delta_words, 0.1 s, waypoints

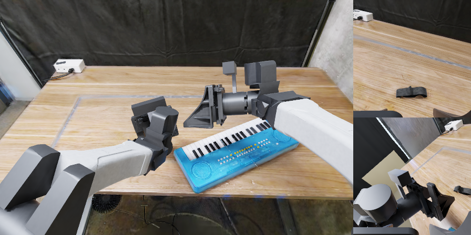R 37 400 367, -94 27 21, 33 57 75, 60. L -72 527 454, -22 37 90, 95 -12 28, 74. Camera 621, -1 72 69, 100 1 0

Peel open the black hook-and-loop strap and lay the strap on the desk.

R left 14 down 4 away 2 tipnear 1 ccw 4 tipleft 3 close 1 L left 2 down 7 away 1 tipnear 1 ccw 1 close 1
